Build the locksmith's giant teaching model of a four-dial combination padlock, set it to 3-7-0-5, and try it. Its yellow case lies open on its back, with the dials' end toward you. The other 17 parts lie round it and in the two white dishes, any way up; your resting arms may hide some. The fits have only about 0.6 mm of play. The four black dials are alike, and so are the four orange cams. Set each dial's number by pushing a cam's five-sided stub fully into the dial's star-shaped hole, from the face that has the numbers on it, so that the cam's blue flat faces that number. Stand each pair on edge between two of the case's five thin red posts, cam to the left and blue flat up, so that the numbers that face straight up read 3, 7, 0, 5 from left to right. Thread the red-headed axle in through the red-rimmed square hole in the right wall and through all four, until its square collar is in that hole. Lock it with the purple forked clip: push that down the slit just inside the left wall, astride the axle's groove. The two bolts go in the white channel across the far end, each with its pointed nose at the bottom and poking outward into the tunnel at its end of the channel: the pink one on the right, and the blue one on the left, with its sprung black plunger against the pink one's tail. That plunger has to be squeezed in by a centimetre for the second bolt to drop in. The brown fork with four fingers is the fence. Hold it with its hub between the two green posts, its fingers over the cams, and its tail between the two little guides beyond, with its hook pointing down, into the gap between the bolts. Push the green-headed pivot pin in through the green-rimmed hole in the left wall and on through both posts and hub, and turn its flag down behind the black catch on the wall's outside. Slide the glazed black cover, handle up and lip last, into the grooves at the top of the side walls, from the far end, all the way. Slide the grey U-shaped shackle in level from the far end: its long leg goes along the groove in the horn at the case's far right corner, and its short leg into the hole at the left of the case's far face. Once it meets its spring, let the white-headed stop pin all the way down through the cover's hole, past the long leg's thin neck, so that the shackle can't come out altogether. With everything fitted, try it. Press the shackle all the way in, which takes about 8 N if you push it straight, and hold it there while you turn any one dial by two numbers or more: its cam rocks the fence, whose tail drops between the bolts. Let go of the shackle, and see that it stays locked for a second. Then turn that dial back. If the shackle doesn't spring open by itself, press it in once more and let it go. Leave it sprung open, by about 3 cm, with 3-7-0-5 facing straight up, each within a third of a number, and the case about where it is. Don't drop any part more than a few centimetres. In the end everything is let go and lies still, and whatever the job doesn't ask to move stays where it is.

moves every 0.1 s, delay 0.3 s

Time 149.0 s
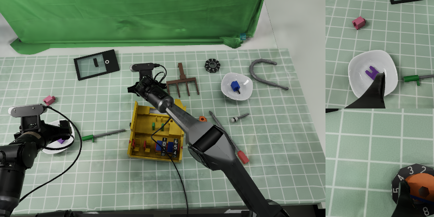C564 R484709380501584554599493510040 L416670319492577563599503510076

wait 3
R500499500
R499497501501500500490
R499497501501500500516
R499497501500500500516
R499497501500500500514
R499496501
R499495501
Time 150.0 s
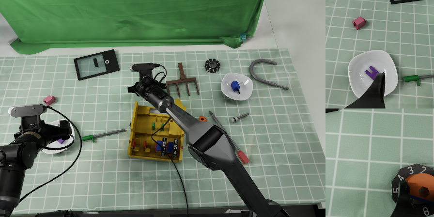C564 R484709380501584554599493510053 L416670319492577563599503510076

R498494501
R499495501
R499491497
R499488493
